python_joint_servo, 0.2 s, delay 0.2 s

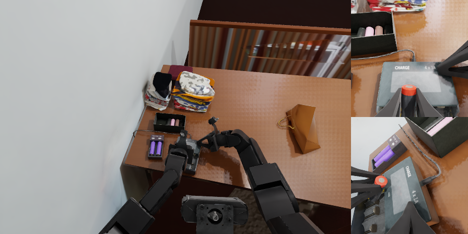R joints -39 7 17 -38 -52 57 56, 530 -27 44, 11 88 -46, 76 -38 -53, 0. L joints 17 -6 -38 90 12 25 -46, 499 39 61, 79 -18 -58, -22 -98 0, 18. Camera 0 48 871, 63 4 -77, 5 -100 -1
right.servo_j([-0.684, 0.114, 0.303, -0.656, -0.916, 0.987, 0.981])
right.gripper.move(0.000)
left.servo_j([0.303, -0.113, -0.659, 1.563, 0.204, 0.439, -0.795])
left.gripper.move(0.018)

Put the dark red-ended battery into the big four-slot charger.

right.servo_j([-0.659, 0.122, 0.308, -0.646, -0.907, 0.974, 0.985])
left.servo_j([0.315, -0.122, -0.671, 1.571, 0.204, 0.448, -1.006])
left.gripper.move(0.000)
